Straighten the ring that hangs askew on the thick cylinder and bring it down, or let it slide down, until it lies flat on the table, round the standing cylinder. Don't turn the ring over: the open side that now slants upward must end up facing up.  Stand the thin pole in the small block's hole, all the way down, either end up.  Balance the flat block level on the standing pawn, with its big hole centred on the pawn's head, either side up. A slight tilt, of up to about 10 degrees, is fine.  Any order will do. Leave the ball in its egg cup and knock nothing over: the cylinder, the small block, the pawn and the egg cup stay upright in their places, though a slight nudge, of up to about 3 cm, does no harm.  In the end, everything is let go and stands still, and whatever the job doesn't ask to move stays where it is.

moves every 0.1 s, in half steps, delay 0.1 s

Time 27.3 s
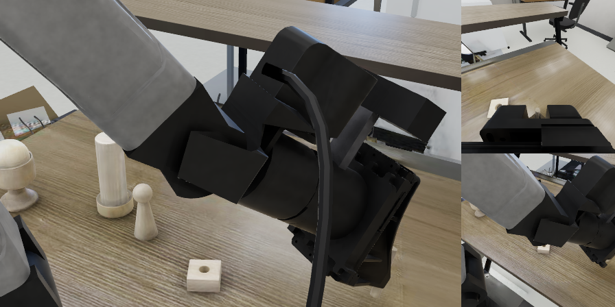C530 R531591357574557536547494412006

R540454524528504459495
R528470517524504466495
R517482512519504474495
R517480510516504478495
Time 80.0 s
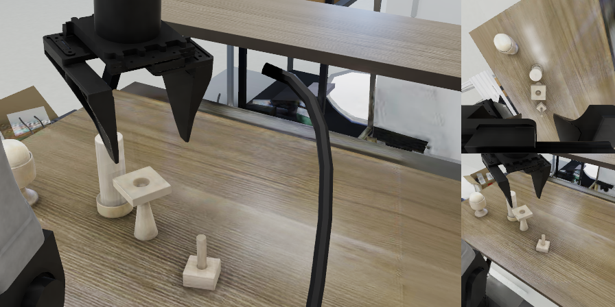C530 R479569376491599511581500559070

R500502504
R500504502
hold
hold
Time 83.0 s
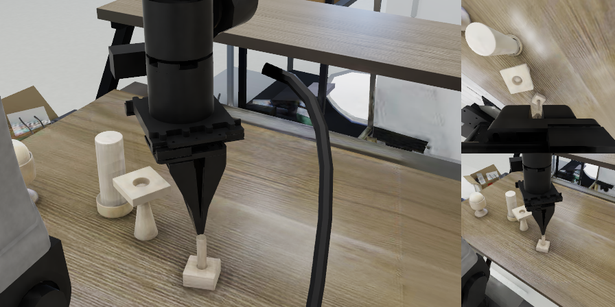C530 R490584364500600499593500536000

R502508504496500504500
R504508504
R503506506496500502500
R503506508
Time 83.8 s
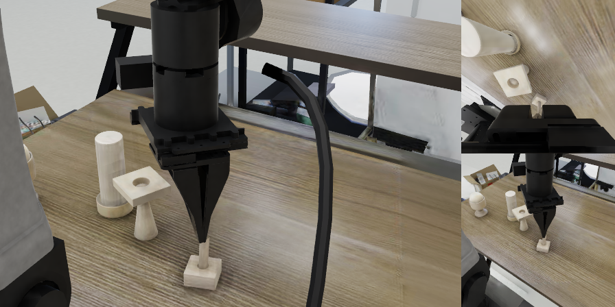C530 R491585364499600494593503536000

R498508504
R498508504
R498508504
R498508504
R498508504
R498508504
R498508504
R498508504
R498508504
R498508504
R498500502
R498494502
R498478502
R498464502
R498466502
R496472500
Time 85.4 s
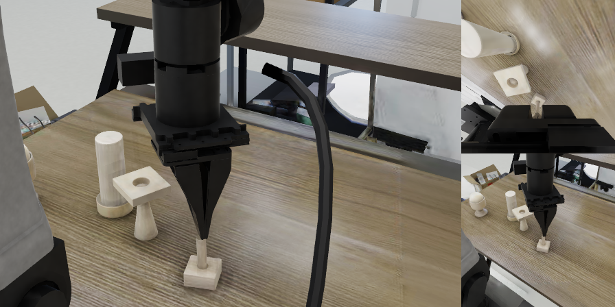C530 R491584365499600494594502535000

R494480495
R492482495
R494482497
R494482497
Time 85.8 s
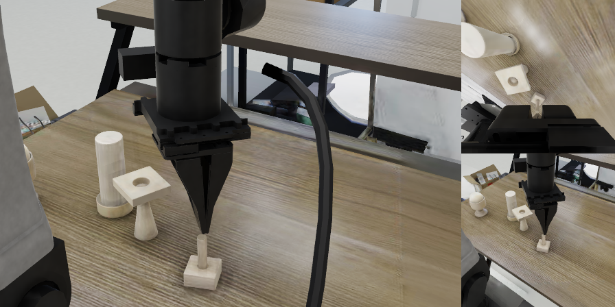C530 R491583365499600494594503535000

R496484500
R496488500
R498494500
hold
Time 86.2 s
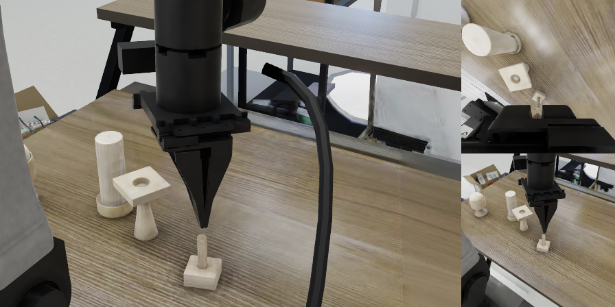C530 R491581364498600493594504535000

hold
R500498504
R500498504
R500498504
R500498504
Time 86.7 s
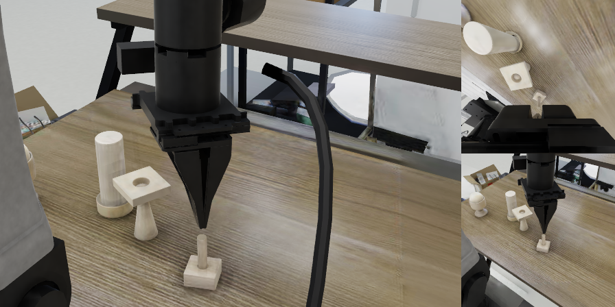C530 R491581364498600492593505535000

R500498504
hold
R497474490498498502540
R495452475494498503540
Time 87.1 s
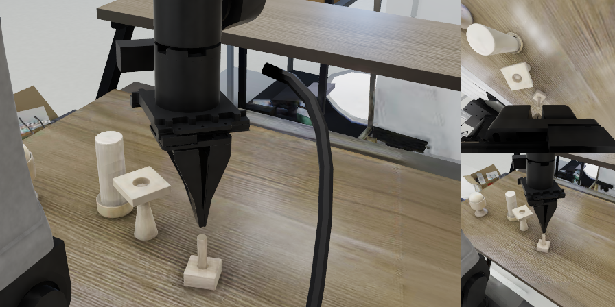C530 R491581364498600493593505536004

R500436482498500502540
R505432488502500500531
R503458490500500500513
R497482488496500502507
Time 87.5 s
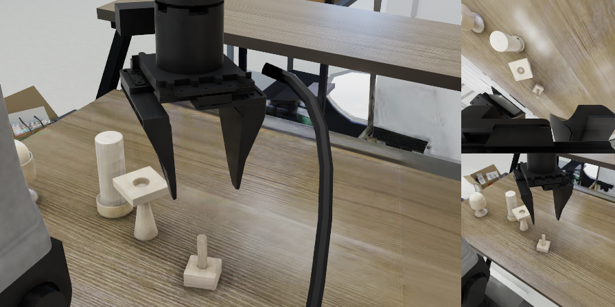C530 R492571364499600496593502536058

R493500485492500503500
R493504487492500503500
R495504491494500503500
R497504494494500501500
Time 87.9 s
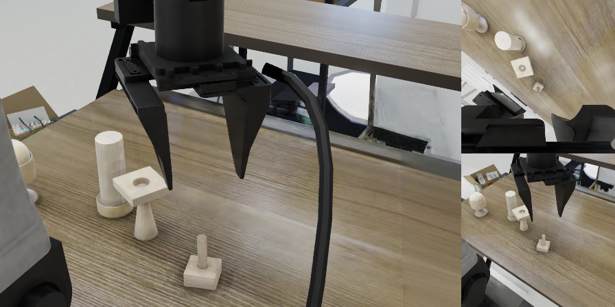C530 R492569364499600496593502536060

R498506496
R498506498
R498506498
R500506498
R500506498
R500504498
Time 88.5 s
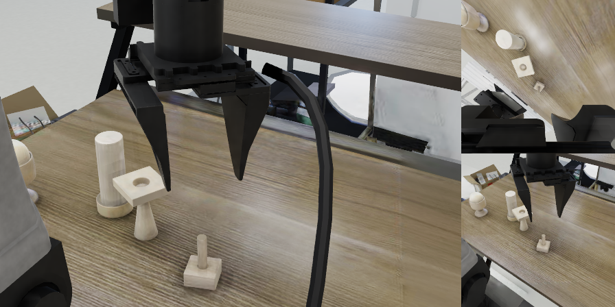C530 R492569363498600495593503536060

hold
hold
hold
hold
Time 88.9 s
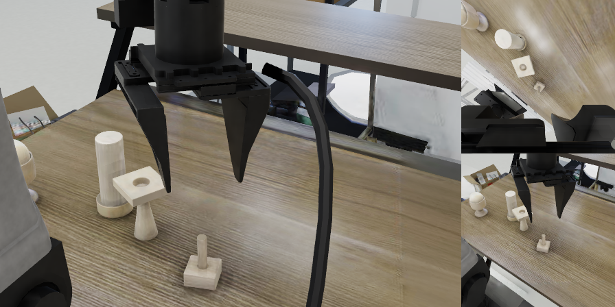C530 R492569363498600494593504536060

hold
hold
hold
hold
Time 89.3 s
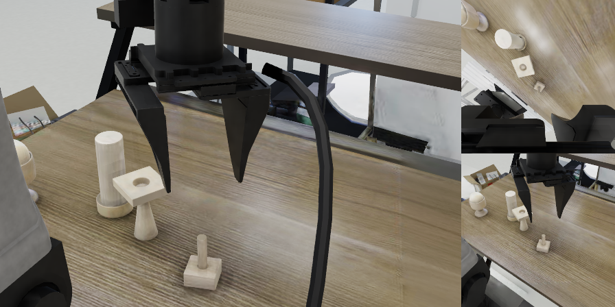C530 R492569363498600494593504536060

hold
hold
hold
hold
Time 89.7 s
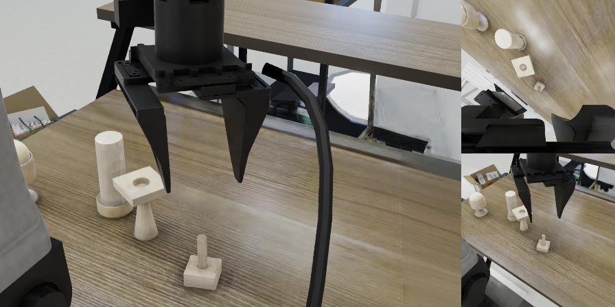C530 R492569363498600494593504536060

hold
hold
hold
hold
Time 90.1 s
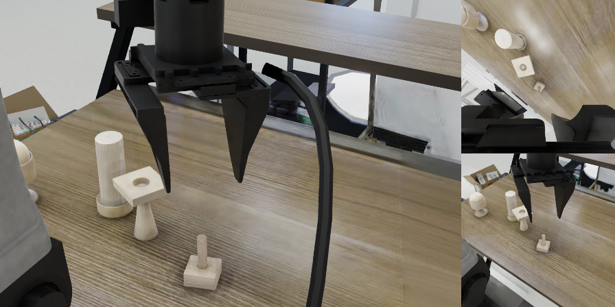C530 R492569363498600494593504536060

done
